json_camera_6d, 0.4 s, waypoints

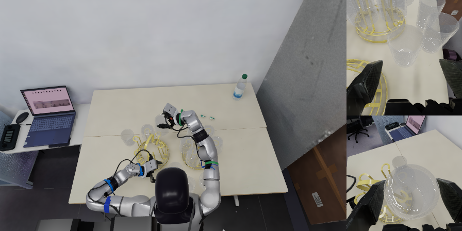R -62 23 1002, -83 10 55, 30 -76 58, 70. L -59 290 1021, 84 16 51, 19 81 -56, 81. Camera 1128, -3 -55 -83
{"right": {"position": [-0.062, 0.023, 1.002], "rotation": [-0.473, -0.642, -0.604, 0.295, -0.761, 0.578], "gripper": 0.070}, "left": {"position": [-0.059, 0.290, 1.021], "rotation": [0.504, -0.570, -0.649, 0.188, 0.806, -0.562], "gripper": 0.081}}

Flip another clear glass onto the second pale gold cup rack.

{"right": {"position": [-0.066, 0.024, 1.000], "rotation": [-0.475, -0.626, -0.619, 0.296, -0.776, 0.558], "gripper": 0.055}, "left": {"position": [-0.057, 0.291, 1.035], "rotation": [0.511, -0.573, -0.641, 0.205, 0.805, -0.556], "gripper": 0.082}}
